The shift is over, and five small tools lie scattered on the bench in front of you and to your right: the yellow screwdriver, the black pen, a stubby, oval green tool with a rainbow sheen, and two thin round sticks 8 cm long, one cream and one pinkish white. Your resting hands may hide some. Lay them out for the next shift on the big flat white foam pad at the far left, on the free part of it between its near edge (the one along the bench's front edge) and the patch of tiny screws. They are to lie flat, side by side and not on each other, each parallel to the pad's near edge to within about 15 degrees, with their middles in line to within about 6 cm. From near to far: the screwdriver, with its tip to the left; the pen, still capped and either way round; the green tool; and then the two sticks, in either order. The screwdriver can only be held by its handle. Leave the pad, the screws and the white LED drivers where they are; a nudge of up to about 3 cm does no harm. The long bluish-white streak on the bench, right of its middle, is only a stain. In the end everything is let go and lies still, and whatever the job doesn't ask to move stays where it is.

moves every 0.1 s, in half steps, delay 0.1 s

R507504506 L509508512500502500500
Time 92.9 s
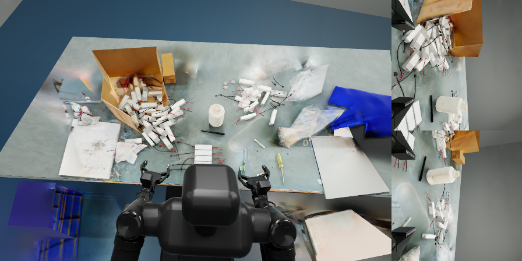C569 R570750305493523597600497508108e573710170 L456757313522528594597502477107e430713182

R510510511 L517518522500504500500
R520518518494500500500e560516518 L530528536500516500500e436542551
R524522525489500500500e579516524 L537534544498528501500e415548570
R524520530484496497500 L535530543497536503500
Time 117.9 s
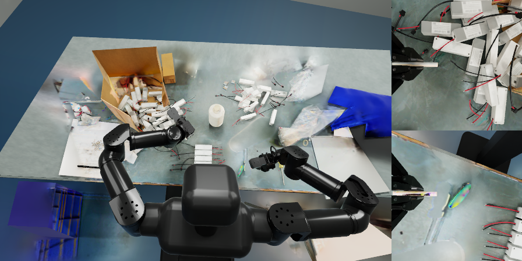C569 R590791308479598495479501598008e638688249 L483784355488598517580500560007e418702310

R454494532503520501493 L435482473500488500494
R456494531502522499493 L436484472500488500494
R453494530500524500493 L435488473500486500494
R452494533501524502493 L435492473500486500494e455476470
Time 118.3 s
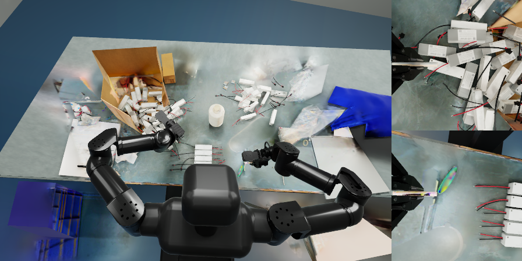C569 R580790314479598499498501600008e636691257 L467780350486598515573500568007e405699303

R456496531502524499493 L434496471498486501494e457476469
R455498529500524500493e481530535 L432496472501488502494
R453496528500522500493e479534535 L435500473500486500494
R453498528501524502493 L434502471500486500494
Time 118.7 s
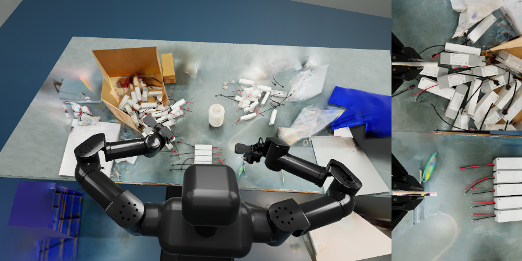C569 R572789321479598503516500599008e632695265 L454779345485598514566500575007e396695295

R453500528501524502493 L434504471500486500494
R456500531500524500493 L434504471498486501494
R456500531500524500493 L433504474498486501494
R456500531500526500493 L431504474500486500494
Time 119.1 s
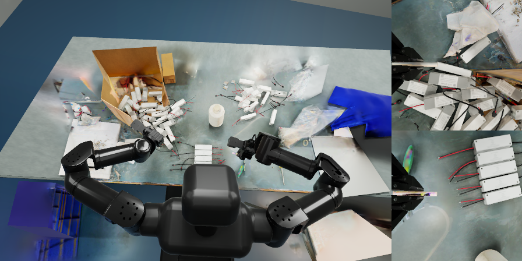C569 R563788326480598507533500594008e626702273 L440779340483598512558500582007e388693286

R458502530500526500493 L429504475500486500494
R456500531501524502493 L430504477498488501494
R456502531501526502493 L430504483498488501494
R455502529500526500493 L429504486500486500494
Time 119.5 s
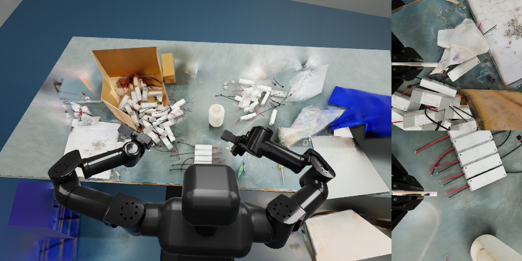C569 R555788333482598511550499587008e618711279 L426779336482598510550500587007e382690276

R453502528498526501493 L427502488500484500494
R453502528499526503493e441546524 L426502491500486500494
R455504527499526503493e448526528 L427500497500486500494
R460506530498526501493 L425500500500484500494
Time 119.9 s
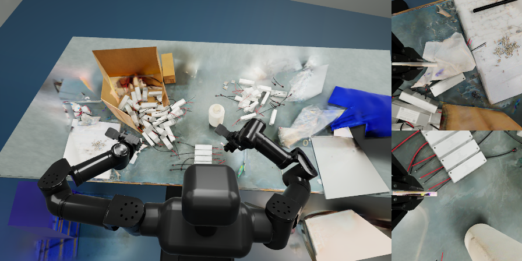C569 R547788338484598514563499577008e608720283 L413779334481598508542501591007e379687268

R458504530498526501493 L427498504503486501494
R457506527498526501493 L426500506501486502494
R458508526498526501493 L426502506500486500494
R456510525498526501493e463502520 L426502506502486499494
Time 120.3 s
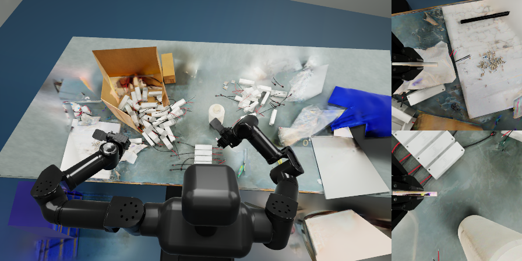C569 R538789345487598517578499563008e596724288 L397780334481598506532501595007e377685262

R456510525498526501493e473490525 L423504505501484502494
R465512528499524498493 L425506504501484502494
R461512527500522500493 L427508505500486500494
R458512526498522501493 L425510504500486500494
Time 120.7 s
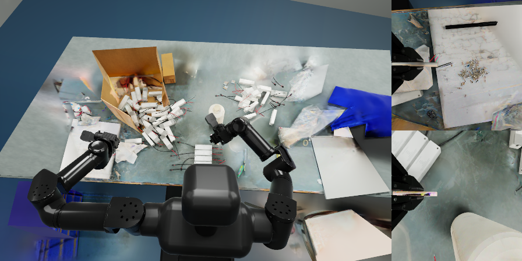C569 R529790351490597520588500547008e589724292 L383781335480598504521501598007e377684260

R456512525497518499493e464490524 L425514504501488502494
R457512527499516498493e465484526 L425516504501490502494
R464510528501512497493 L428520501500492500494
R460512525499510498493 L427522499500492500494
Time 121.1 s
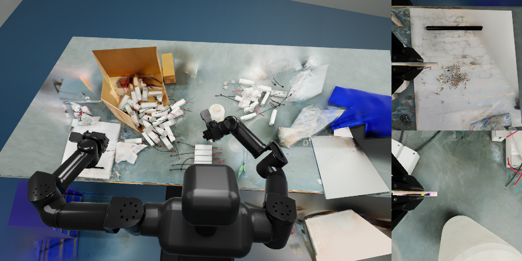C569 R521792356492598520593501536008e581723296 L368783336480598503514499599007e377685261

R461518527499506498493 L427526499498494501494
R462520525 L434526499
R480514514 L457518499
R488518509 L469524497
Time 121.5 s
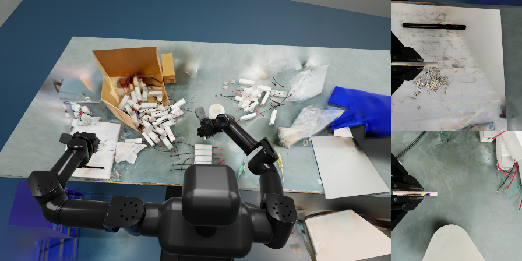C569 R514795361492598520594501534008e573721299 L356787336480598502511500599007e378686264

R494524507 L477532500
R493524505e491488510 L477532496
R493518505e493488509 L479526495
R499510503 L488516496
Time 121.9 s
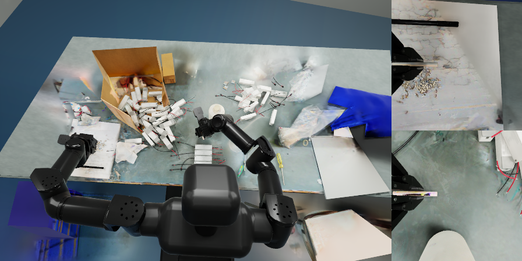C569 R512799362492598520594501534008e570720300 L352792337480598503512500599007e379688266

R500510500 L494516496
R502512499 L501518497e503516501
R502514499 L500520496e503518501
R501512497 L500520496
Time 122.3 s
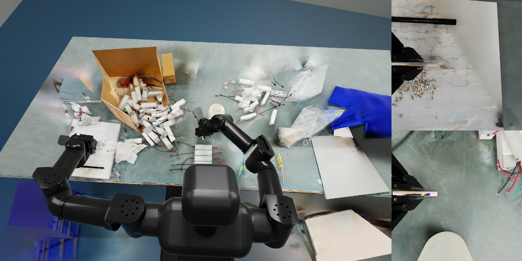C569 R512801363492598520594500534008e569719301 L351795337480598503512500599007e379689268

R501512497 L500520496
R501514497e504492505 L500518500
R501510497e504490505 L499512498
R506504500 L501506497
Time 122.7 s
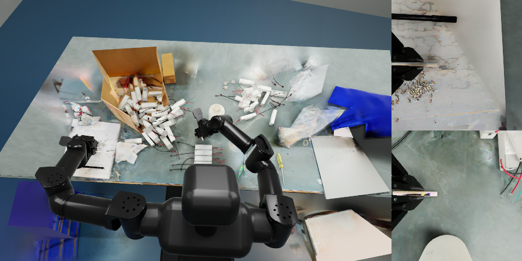C569 R511802362492598520594501534008e569719301 L351797337480598502512500599007e380691268

R504504500 L501504497
R502504499 L501504497
R502502499 L501504497
R502502499 L501504497
hold
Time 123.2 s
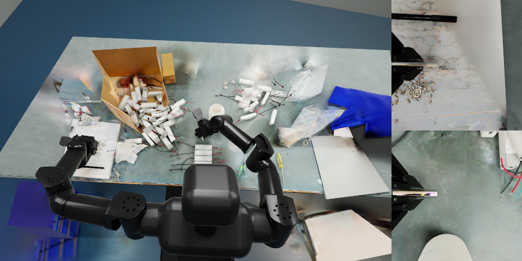C569 R512802362492598520594500534008e569718301 L351798337480598502512500599007e380691269

hold
hold
hold
hold
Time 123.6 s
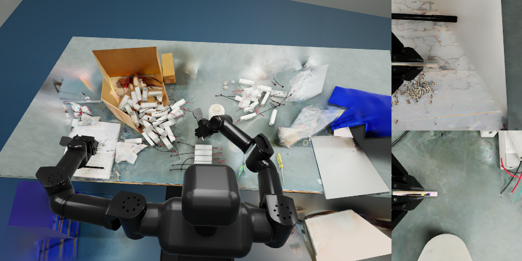C569 R512802362493598520594500534008e569718301 L351798337480598502512500599007e380691269

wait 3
R502502499500502500516 L500500500500498500514
R502502499500502500516 L500500500500498500507
R501498497500502500513 L500496500
R500494500 L500494500
R498488501 L500478500
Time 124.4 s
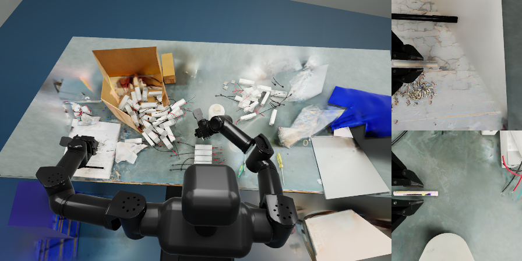C569 R513803362494598520594499533022e570718301 L351798336480598502511501599014e380691268

R496480501 L498462501
R499470498 L523452504
R503464497e527488505 L551452505
R502466495e527488505 L562458505502504499500
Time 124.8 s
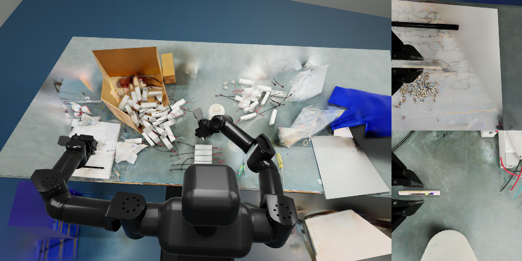C569 R513799361494598520595500533022e572718301 L354791335479598501510501599014e379688265

R513472489 L563470504502506499500
R516476479 L567478503502506499500
R519480476501504502500 L573482501502508499500
R519482476501506504500 L573484501502510499500
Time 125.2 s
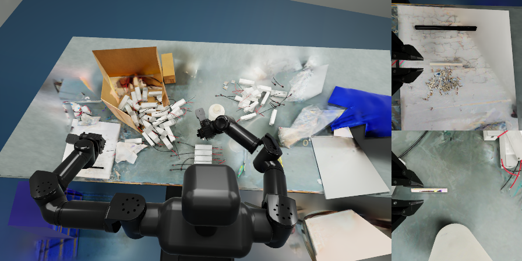C569 R517794357495598520595499532022e579718299 L369786335479598502515501599014e377685261

R517486472501508504500 L575486500502512499500
R520488473501508502500 L573486501502512499500
R519490472501508504500 L572488499502514499500
R522488473503512503500 L574488498500516500500
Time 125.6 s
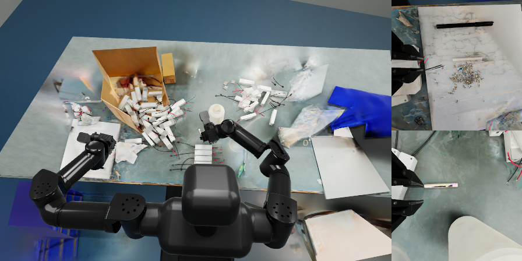C569 R521792352495598521596499527022e587722295 L383784335480598505524500597014e377685261

R521490471501512502500 L574490498500516500500
R519490470501512502500 L575494500502516499500
R521490471503514501500 L576498498500518500500
R521490469503514503500e542500474 L574500494499518498500
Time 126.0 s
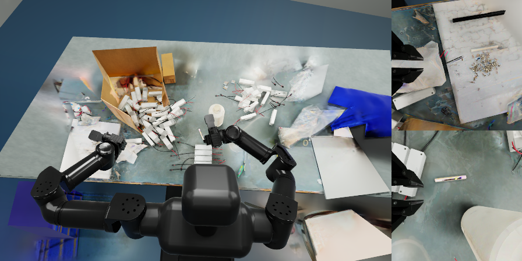C569 R526791347497597523598499519022e594724290 L396783335480598507534500594014e378686262

R521490469501512504500e540496477 L574500494499516498500
R523492470501512502500 L571498495500516500500
R521492471503512501505 L576498498500518500500
R521492471503512501505 L574500498500516500500
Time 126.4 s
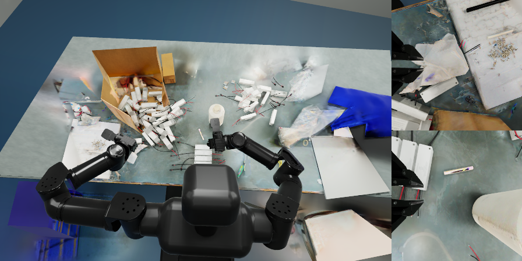C569 R531790340498597524600500508024e602724284 L413783334481598510547500588014e379690267

R524492472503514501506e534492477 L575500500499516498505e512536521
R524494472503514501500e535488479 L573500503499516498505e514540520
R525494469502512499500 L574502505499516498505
R522494468500512500500 L575500507500516500500
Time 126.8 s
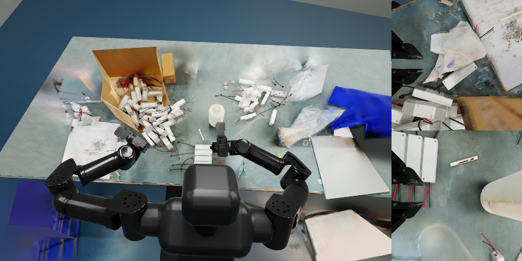C569 R536789335500597526600500500029e607724279 L425783334483598511556500583017e382695271

R522496468501512502500 L573496512502516499500
R524496472503514501500 L573496514500518500500
R524496472503514501506e530486478 L572498516500518500500
R523496470503514501506e529482481 L571498519502516499500
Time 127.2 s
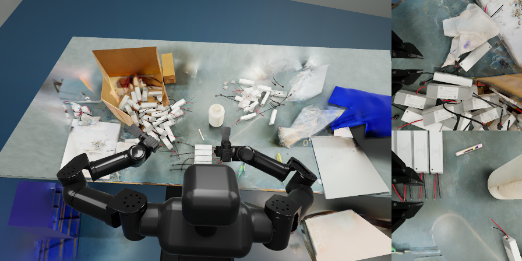C569 R541789328503596526599500489031e613724272 L442783336484598514567500574019e387702279

R525498469502512499506 L569498519500516500505
R522498468502512499500 L569498519500516500505
R522500468503512501500 L568496524502516499505
R522500468501512502500 L568498524500516500500
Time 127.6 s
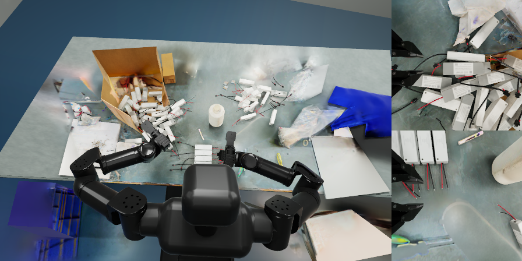C569 R547790322506596528598500480036e618722267 L457783340486598515575500566024e395707287

R522500468501514502500 L567498524500516500500
R523498470502514499500e520484480 L567496526502516499500e543500548
R523500470502514499506e521482482 L567498524502516499500e544494550
R524498472502512499506 L565498527503516501500
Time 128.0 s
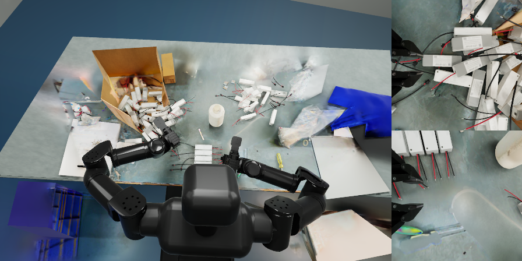C569 R552790316509596528595500470038e622720262 L471783344489598517582500557025e403710296

R523500470502512499506 L565504527501516502505
R524502468502512499500 L567506524500516500505
R524502466501512502500 L567510524500516500500
R522502468501512502500 L565512525500516500500e556492541
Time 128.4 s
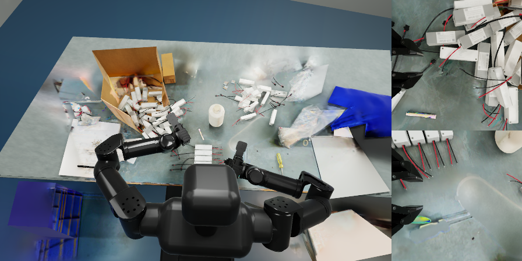C569 R556791311511595528593500463044e625718258 L483785348491598518588500547029e412710303

R522502468500510500500 L565514525500512500500e559488540
R520502467500510500500 L562514528503512501500
R522502468500508500500 L564520523503510501500
R521502469501506502500 L559520521501506502500
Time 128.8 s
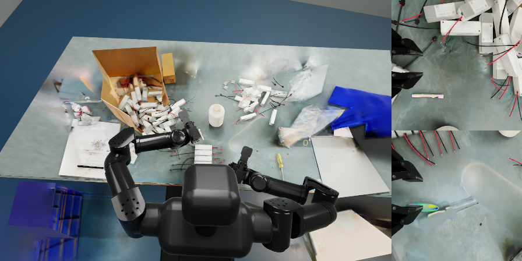C569 R561792305514595528590500456044e628716252 L497788352493598519592500539029e424710309

R513500483 L535512515
R510500486 L528510513500502500500
R507498489 L531512514e536488517
R508498486 L535510513e539484518
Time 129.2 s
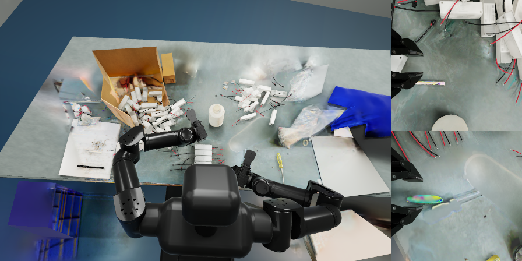C569 R565792301514595527589500455044e630713249 L506792354493598518593500536029e434711312

R505498490 L521504516503502501500
R502498495 L510502511
R501498497e503492508 L511504507
R501498497e503492508 L513504506
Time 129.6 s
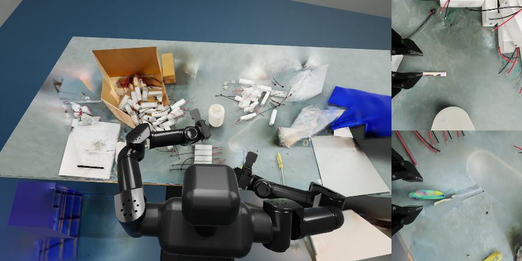C569 R566793299514595527589500454044e631712248 L510793356493598520594500535029e439710314

R503496497 L515504505
R501496497502502499500 L513504506e517490506
R501496497 L513504506e518488508
R500498496 L510500509
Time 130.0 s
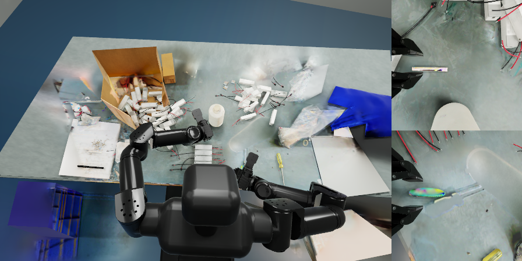C569 R567793298515595528589500454044e631711248 L513795357493598519594500534029e442710315

L505500507
R498496501 L501500504
R496496501
R496496501
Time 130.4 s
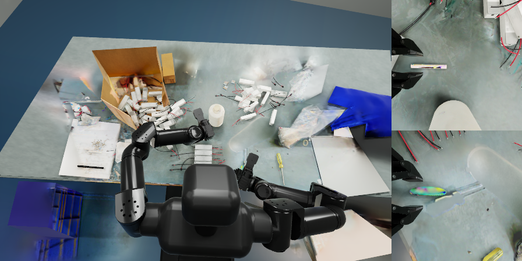C569 R567793298515595528589500454044e631711248 L514795357493598519594500534029e443709315

R498496501
R499498503
hold
hold
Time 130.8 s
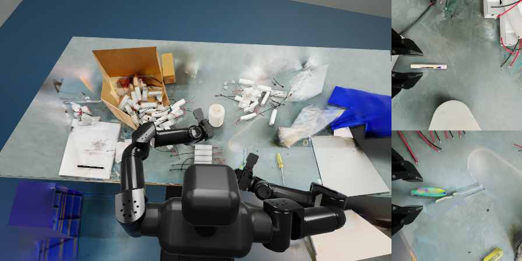C569 R567792298514595528589500454044e631711248 L514795357493598519594500535029e444709315

R502510512 L500504511
R506520523498498501500 L498512518500502500500
R505530526 L497520520
R507536525500496500500 L496528518
R502536512 L497528510
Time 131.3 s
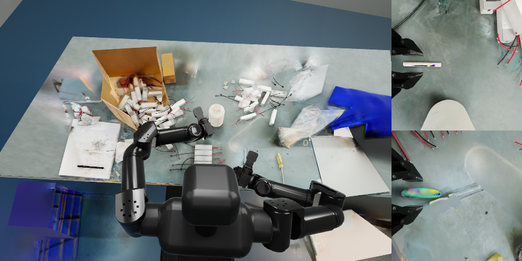C569 R568798302513595528590501456044e630712249 L513798362494598520594499534029e446710315

R504530505 L499526503
R497518499 L500520500
R499510496 L499514498
R499506498500500500460 L499508496500502500470
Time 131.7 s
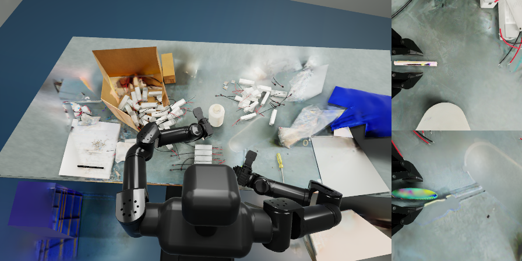C569 R568802303513595528590500456044e630714250 L513802363493598520594500534029e448711315

R499504498500500500460 L499504496500502500470
R499502498500500500468 L499502496500502500481
R499502498500500500481 L499502498498502501493
R499502498500500500481 L499502498498502501493
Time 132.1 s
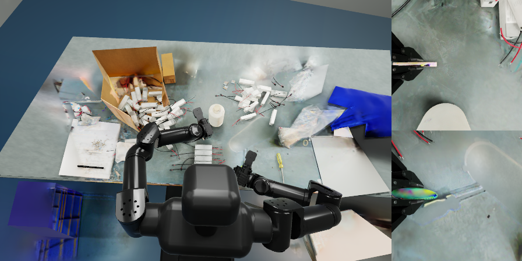C569 R568802303514595528590500456020e629714250 L513802362494598520594499533007e447711315

R499502498500500500481 L499502498500500500493
R499490498 L499490498
R499478498 L499478498
R500452500 L501452502
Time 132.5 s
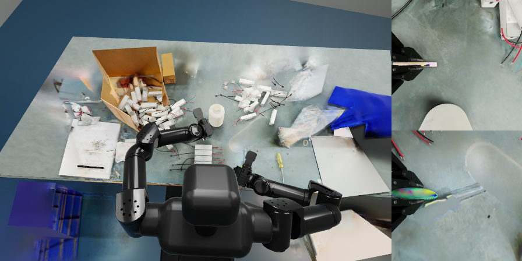C569 R568801303513595528590500456020e630713250 L513801362493598519594500533007e447710315

R501434504 L502432506
R500454506 L505452507
R500482506 L505480507e496500500
R501496504 L501496502e499508496
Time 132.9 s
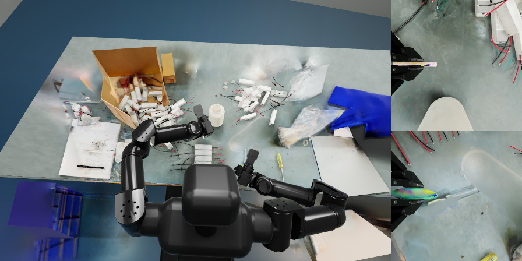C569 R568793303513595528590500456020e632710249 L513792362493598520594500533007e444707316

R501496504
R501496502
L501496502
L501496502
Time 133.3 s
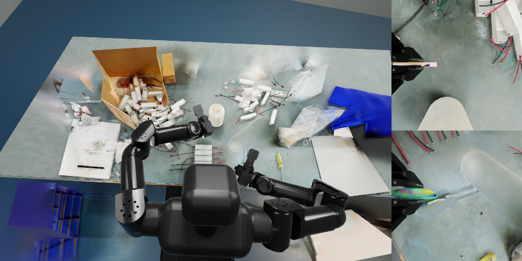C569 R568792303513595528590500456020e632710250 L513793362494598520594500533007e444708316

hold
hold
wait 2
R492498507 L473488491
R483494517 L446478481500498500493
